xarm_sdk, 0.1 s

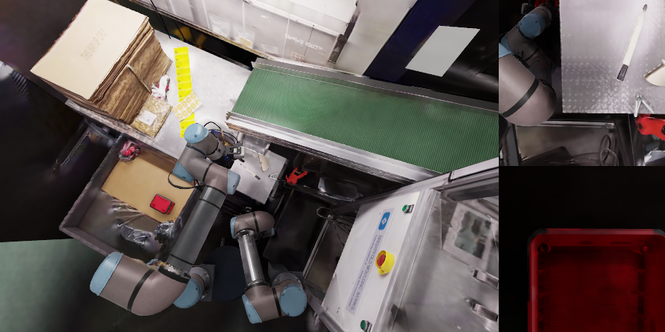R 359 3 39, 14 -4 -99, 62 78 5, 76. L 518 36 1049, -20 -45 -87, 92 -40 -1, 88. Camera 274 -37 2114, 24 2 -97, 6 -100 -1
right.set_servo_cartesian([358.6, 3.5, 39.3, 177.0, 7.8, 141.2])
right.set_gripper_position(739)
left.set_servo_cartesian([518.1, 35.5, 1048.9, -179.6, 29.8, 66.7])
left.set_gripper_position(850)

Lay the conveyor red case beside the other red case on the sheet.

right.set_servo_cartesian([390.5, 53.6, 53.0, 173.0, 10.4, 145.6])
right.set_gripper_position(346)
left.set_servo_cartesian([518.2, 35.6, 1049.0, -179.7, 29.9, 66.6])
